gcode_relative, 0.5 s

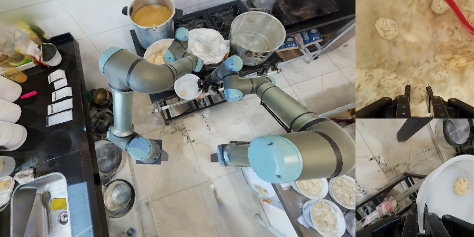R 388 -23 140, 7 39 -92, 14 91 40, 9. L 657 110 43, 13 4 -99, 73 67 12, 25. Camera -69 90 986, 29 3 -96, 3 -100 -3

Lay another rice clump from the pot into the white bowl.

T1 G91 G1 X0.0 Y0.0 Z0.0 A0.0 B0.0 C0.0 S8.7
T2 G91 G1 X-1.6 Y-0.4 Z17.5 A0.0 B0.0 C0.0 S25.1
